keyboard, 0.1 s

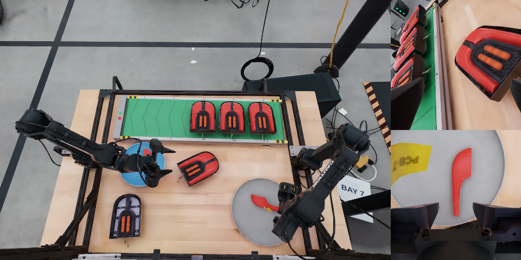R 319 948 98, 3 99 11, 25 -11 96, 60. L -98 898 270, 85 48 21, -18 64 -75, 79. Camera 1034, 0 91 41, 100 0 0

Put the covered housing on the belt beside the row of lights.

L> d7 f12 s6 i6 e1 j3
